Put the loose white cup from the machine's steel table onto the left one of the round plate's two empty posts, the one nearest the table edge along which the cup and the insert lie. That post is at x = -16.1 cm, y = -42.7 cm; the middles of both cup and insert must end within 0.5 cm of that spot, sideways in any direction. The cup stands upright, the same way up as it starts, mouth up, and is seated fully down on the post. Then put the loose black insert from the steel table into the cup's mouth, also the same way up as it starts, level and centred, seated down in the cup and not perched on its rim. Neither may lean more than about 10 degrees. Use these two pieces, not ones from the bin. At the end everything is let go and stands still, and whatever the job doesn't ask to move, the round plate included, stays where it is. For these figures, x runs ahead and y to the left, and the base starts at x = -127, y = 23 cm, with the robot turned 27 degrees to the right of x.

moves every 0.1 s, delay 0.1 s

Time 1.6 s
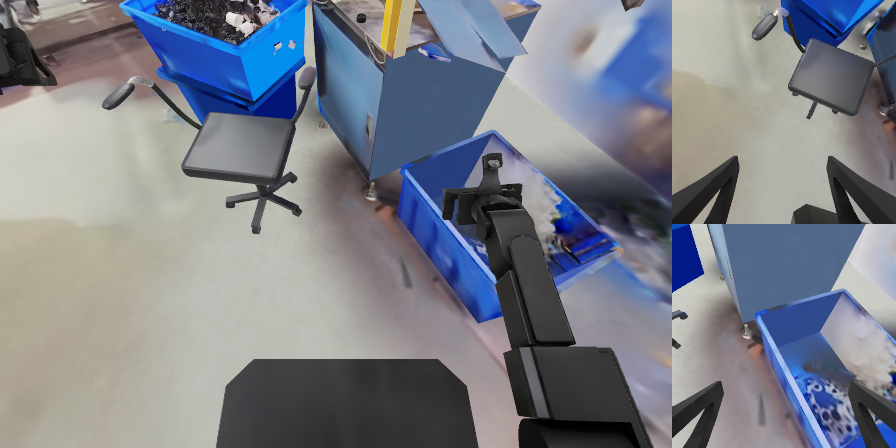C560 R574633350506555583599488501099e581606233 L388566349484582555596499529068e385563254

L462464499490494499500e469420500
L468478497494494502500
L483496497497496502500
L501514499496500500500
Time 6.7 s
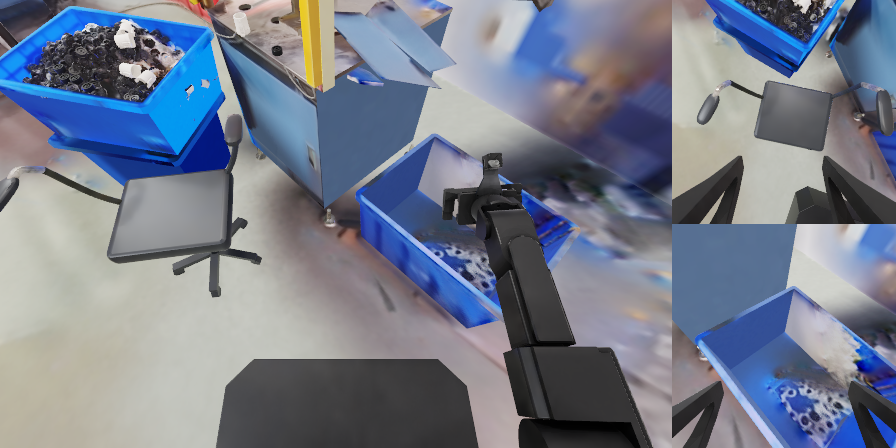C560 R571635349507555583599488499099e577608231 L374556350484587546594500533062e370541255

B518510483
B518510483
B518510483
B518510483
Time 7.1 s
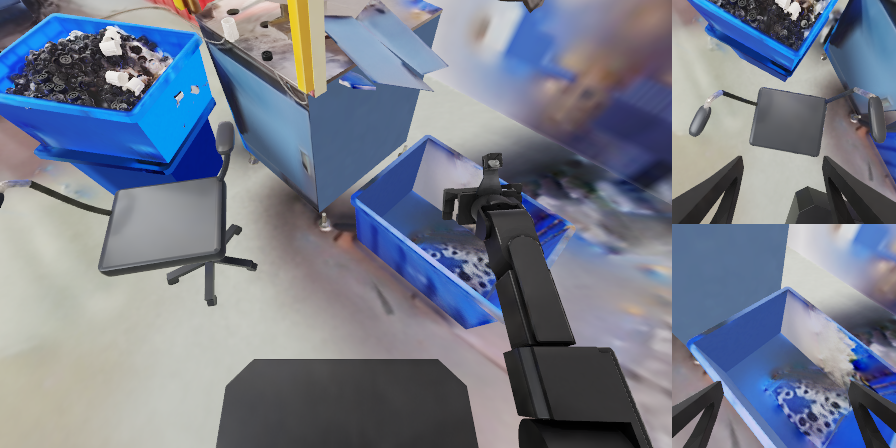C561 R575632346508555583599488498099e579606229 L377553349484587546595500533062e373538255

B518510483
B518510483
B518510484
B518510484
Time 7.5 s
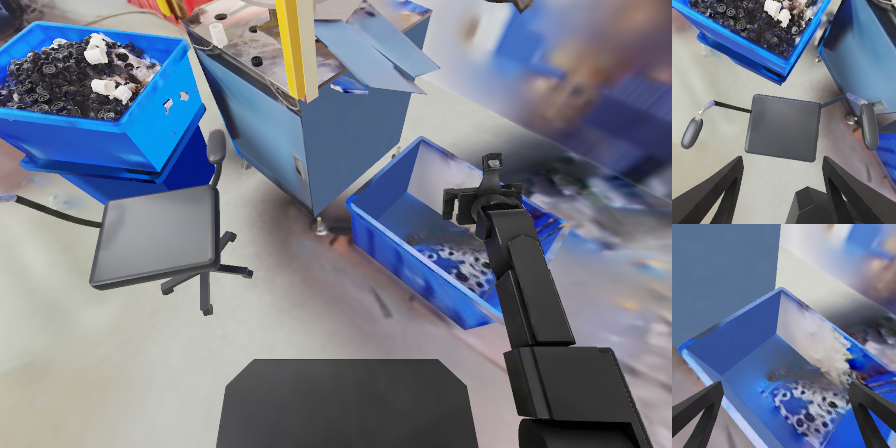C560 R573633348507555583599488500099e579607231 L376555348484587546594500534062e372540254

B518511484
B518511483
B519511483
B519510483
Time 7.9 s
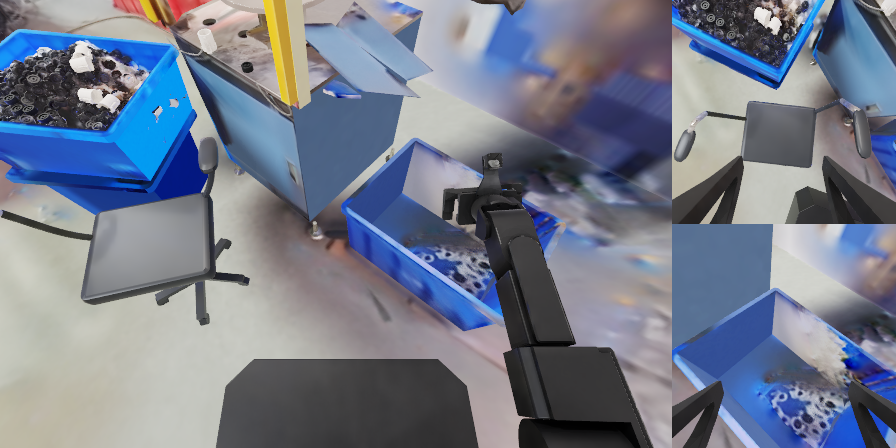C560 R573633351507555583599488500099e579607233 L375555351484587546594500534062e372540256

B519510483
B518510484
B518510483
B518510483
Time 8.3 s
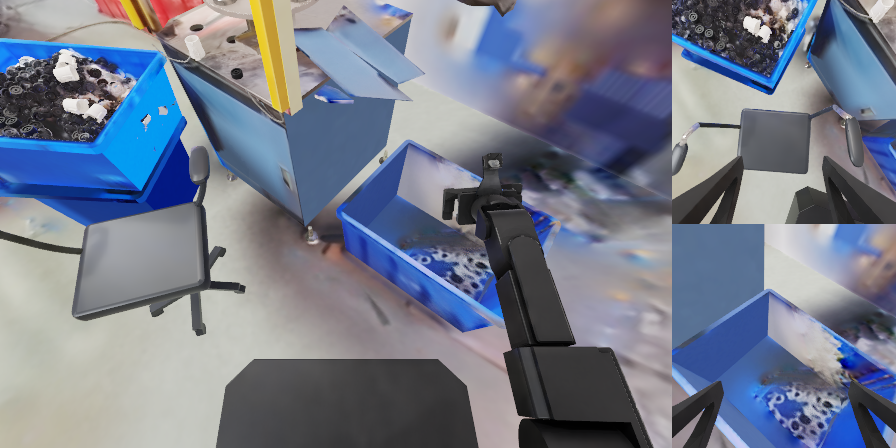C560 R571634348507555583599488500099e577608230 L373555347484587546594500534062e370540253

B518510483
B518510483
B518510484
B518511484
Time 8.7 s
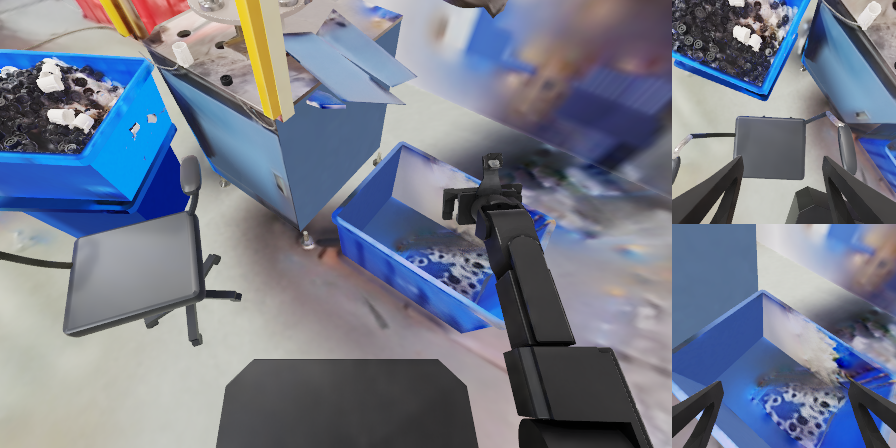C560 R574636349507555583599488500099e580610232 L377557349484587546594500534062e374542255

B518511484
B518511483
B518510483
B518510483
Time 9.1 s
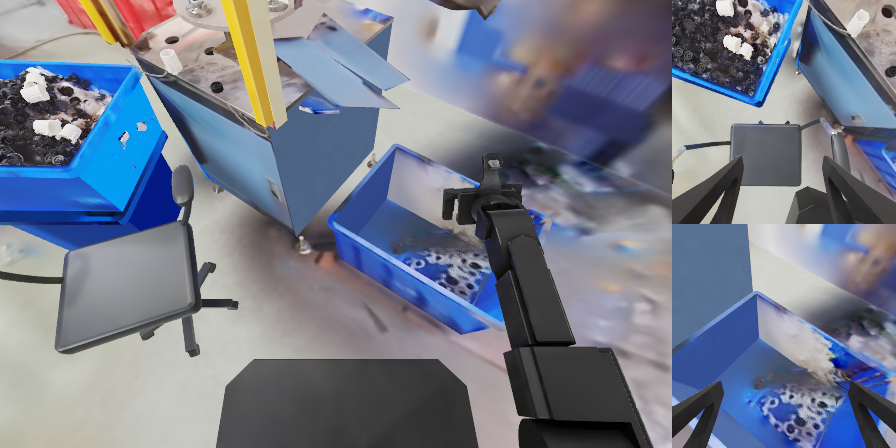C560 R572633351508555583599488499099e577607234 L374554352484587546594500533062e371539258

B518510483
B518510483
B518510483
B518510483
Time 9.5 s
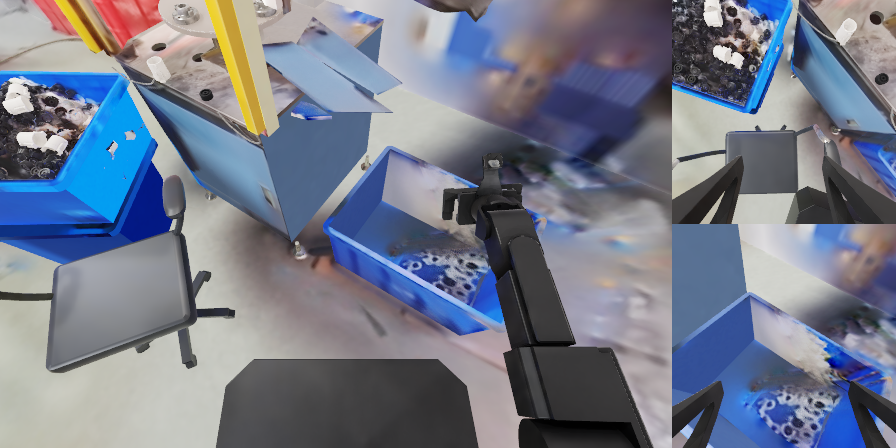C560 R575632346507555583599488499099e581606229 L378553347484587546594500534062e374538253

B518510483
B518510484
B518510484
B518510484
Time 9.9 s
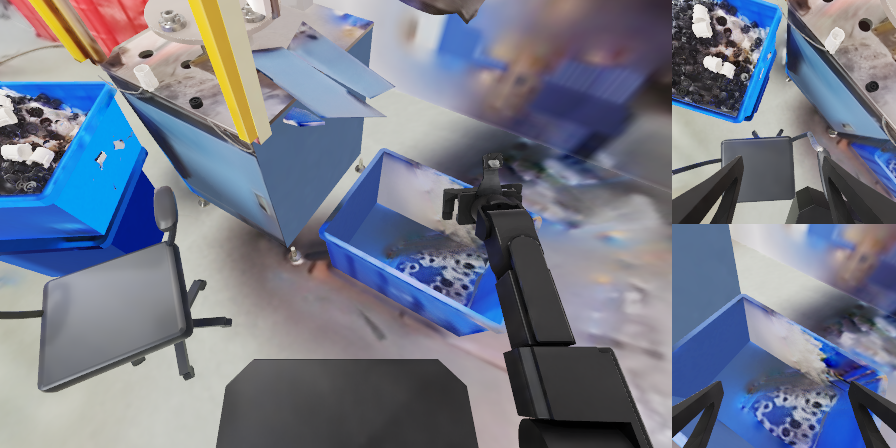C560 R573634350507555583599488500099e579607233 L376555350484587546594500534062e372540255

B519509483
B519509483
B519509483
B519509483
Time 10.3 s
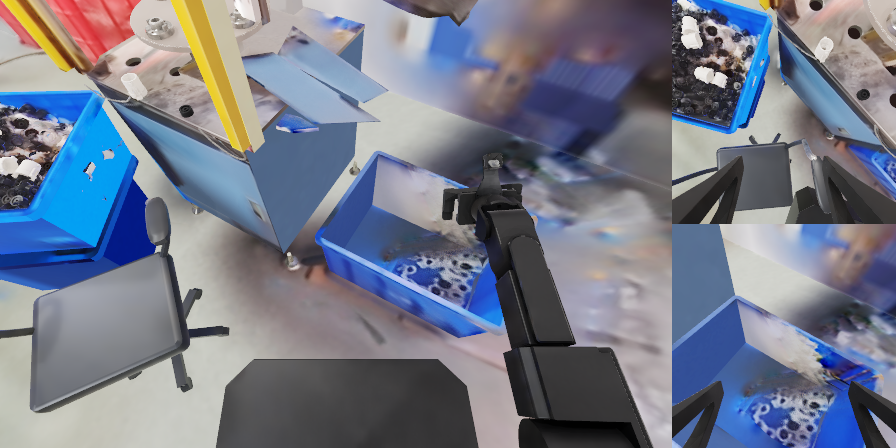C560 R572634349507555583599488499099e577607232 L374555350484587546594500534062e370540255

B519509483
B519509483
B519509484
B518509484
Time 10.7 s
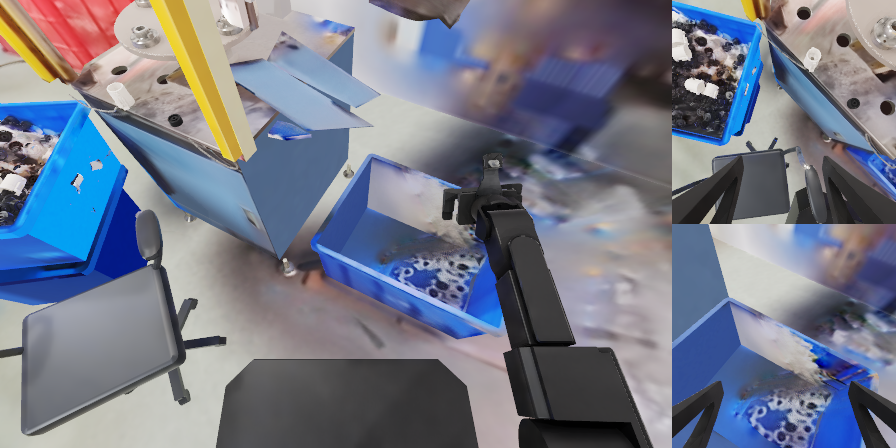C560 R576636351507555583599488500099e581609234 L378557352484587546594500534062e375542258

B518509484
B518509483
B519509483
B519509483
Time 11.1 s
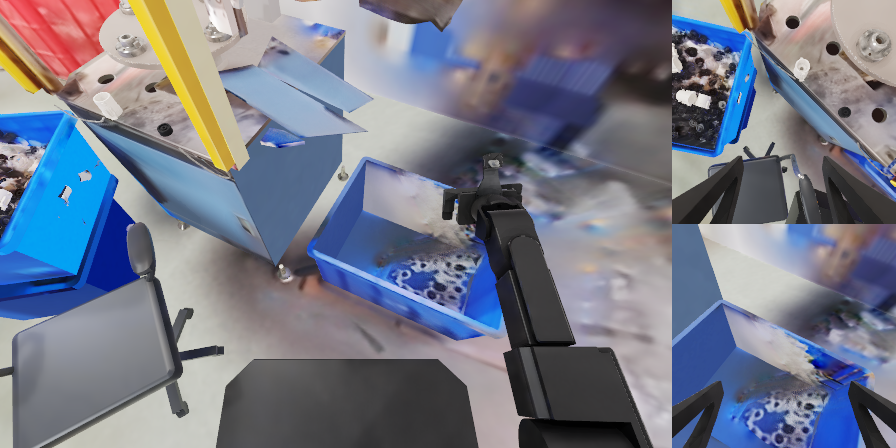C560 R575631350507555583599488500099e580605233 L377552350484587546594500534062e374537256

B519509483
B519510483
B518510483
B518510483
